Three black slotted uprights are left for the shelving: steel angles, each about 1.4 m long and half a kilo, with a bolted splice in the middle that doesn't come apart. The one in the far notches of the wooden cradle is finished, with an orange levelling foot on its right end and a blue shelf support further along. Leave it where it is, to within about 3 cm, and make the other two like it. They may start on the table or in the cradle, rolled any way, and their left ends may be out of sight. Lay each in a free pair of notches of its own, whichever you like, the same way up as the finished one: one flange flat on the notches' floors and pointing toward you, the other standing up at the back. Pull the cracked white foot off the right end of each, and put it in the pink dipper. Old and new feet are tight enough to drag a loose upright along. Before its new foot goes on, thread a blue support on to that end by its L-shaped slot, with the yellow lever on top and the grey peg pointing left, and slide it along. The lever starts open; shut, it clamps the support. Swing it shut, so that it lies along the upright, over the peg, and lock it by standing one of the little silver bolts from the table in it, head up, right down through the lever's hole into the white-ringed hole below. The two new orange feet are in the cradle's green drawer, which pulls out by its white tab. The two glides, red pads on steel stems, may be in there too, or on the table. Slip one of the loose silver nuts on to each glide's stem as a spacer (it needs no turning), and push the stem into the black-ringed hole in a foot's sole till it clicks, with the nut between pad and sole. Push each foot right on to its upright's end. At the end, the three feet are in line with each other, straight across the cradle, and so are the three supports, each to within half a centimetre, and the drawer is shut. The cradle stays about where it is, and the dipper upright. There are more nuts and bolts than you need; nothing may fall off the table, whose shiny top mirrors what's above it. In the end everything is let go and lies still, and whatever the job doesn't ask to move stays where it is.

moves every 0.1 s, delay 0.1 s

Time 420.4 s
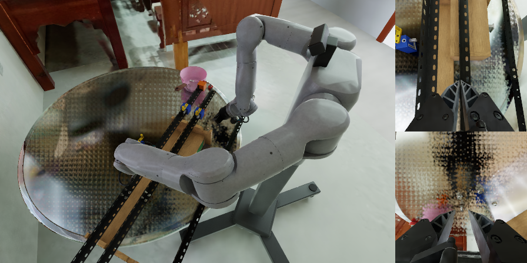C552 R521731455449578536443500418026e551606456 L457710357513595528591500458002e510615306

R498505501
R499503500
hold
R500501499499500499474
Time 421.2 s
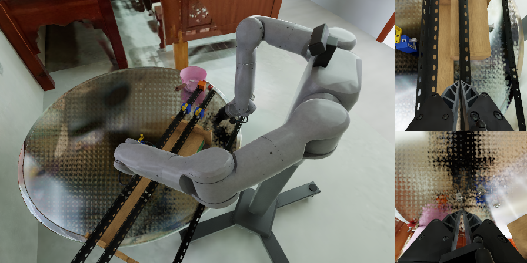C552 R521732455450579535443500418004e551606456 L457710357513595528591500458002e510615306

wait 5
R501490499499500499498
R501481498498501498498
R503486494493502494498
R505495490488504489498
R505498490487505488498
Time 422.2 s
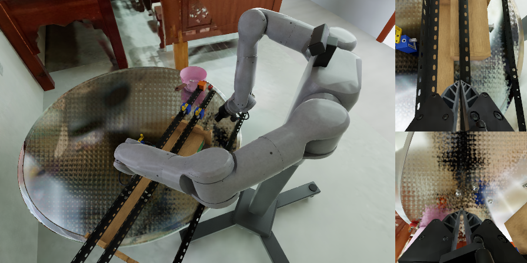C552 R523728453457585530442499419004e553600458 L457710357513595528591500458002e510615306

R502498490487505489498
R503499490487505488498
R503499491487505488498
R502499491487505488498
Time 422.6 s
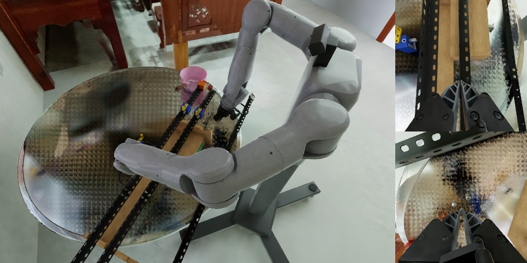C552 R526728447476596515436496423004e557595464 L457710357513595528591500458002e510615306

R503499490487505488498
R503500490487505488498
R504501490487505488498
R504501490487505488498
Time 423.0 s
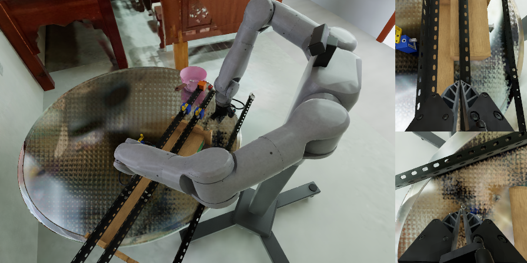C552 R528728442496600497430495428004e560596468 L457710357513595528591500458002e510615306

R505501489487505488498
R505502489487505488498
R506502489487504487498
R506503490487504487498
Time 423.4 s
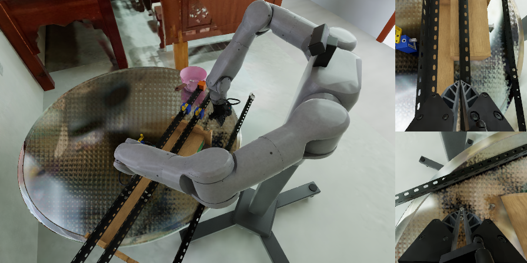C552 R531728437514596477425495434004e560601469 L457710357513595528591500458002e510615306

R505503489487505487498
R506503488487505487498
R505504489488504489498
R504504494493502493498
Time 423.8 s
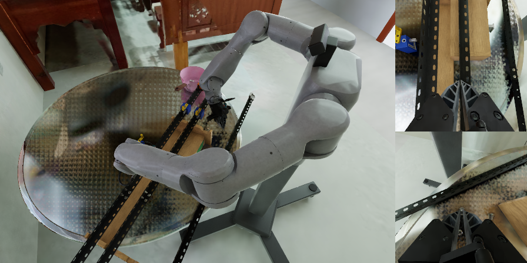C552 R534728432529586458420498440004e559610469 L457710357513595528591500458002e510615306

R503506496495501495498
R503505494495501495498
R503506496497501496498
R501505498
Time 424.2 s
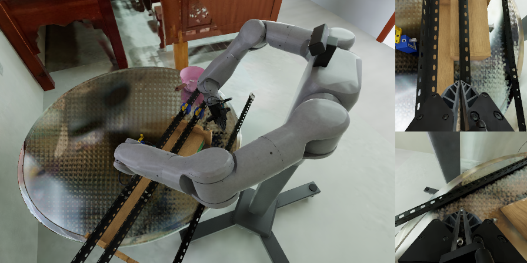C552 R535730430535580451419500442004e559617467 L457710357513595528591500458002e510615306

R500506499e504510503
R501506499e505510504
R501506499
R501505501
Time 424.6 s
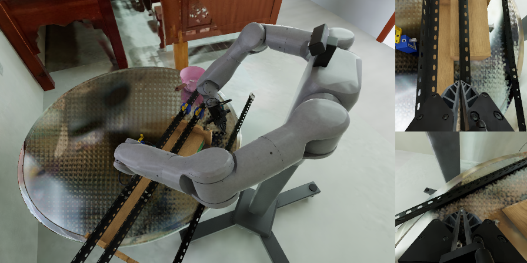C552 R535731430536579450419500442004e560620467 L457710357513595528591500458002e510615306

R501503501
R501502500
R501502501500500500522
R501502501500500500522
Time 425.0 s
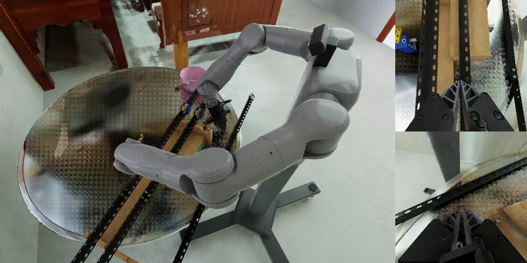C552 R535732430536579450419500442007e560621467 L457710357513595528591500458002e510615306

R501502500500501500515
hold
hold
hold
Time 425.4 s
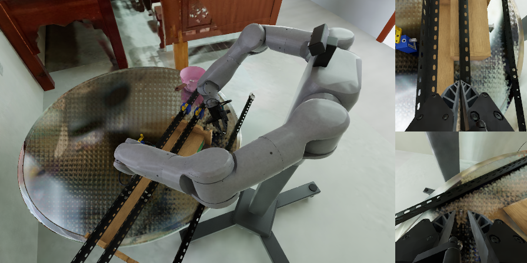C552 R535732430535579450418500442024e560621467 L457710357513595528591500458002e510615306

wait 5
L500500500500500500514
L500500500500500500508
L500500500500500500514
L500500500500500500509
L499493498500500500512
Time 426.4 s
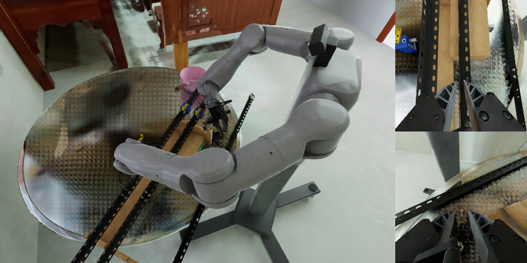C552 R535733430535579450418500442024e560621468 L457710357513595528591500458016e510615305

L498486496500500500507
L494476497500496500500
L491470500500494501500
L490478513501488502500
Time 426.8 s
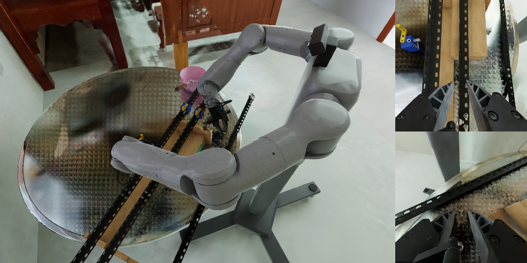C552 R535733430535579450418500442024e560621468 L456704355513595528592499461025e511613304

L490489522501483502500
L493495526500483502500
L493495527500483502500
L493495528501483502500
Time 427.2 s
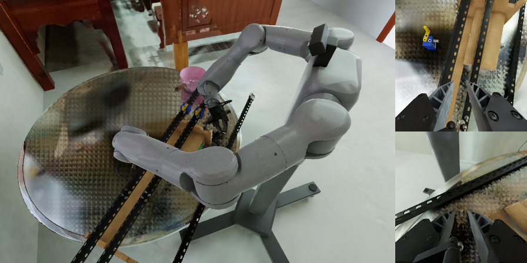C552 R535733430535579450418500442024e560621468 L452699363503596530599502485025e510611304

L493495526501482502500
L494498526501482501500
L494499527501483501500
L494501527501483501500
